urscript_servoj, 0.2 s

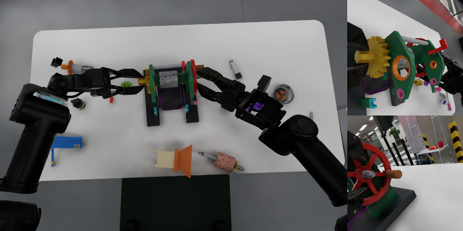R joints -27 -46 46 -90 -158 18 -15, 534 -84 124, 56 74 -38, -52 -4 -85, 48. L joints -32 36 -30 -80 5 2 -65, 528 102 123, 19 -80 -56, -97 -6 -23, 22. Camera 284 -8 867, 17 1 -99, -3 -100 -1
servoj([-0.4768, -0.8109, 0.8070, -1.5640, -2.7577, 0.3061, -0.2691]) # right
rq_move(126) # right
servoj([-0.5574, 0.6271, -0.5250, -1.4044, 0.0810, 0.0378, -1.1337]) # left
rq_move(196) # left

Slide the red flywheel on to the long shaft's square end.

servoj([-0.4688, -0.8307, 0.8035, -1.5833, -2.7623, 0.3025, -0.2686]) # right
rq_move(125) # right
rq_move(233) # left
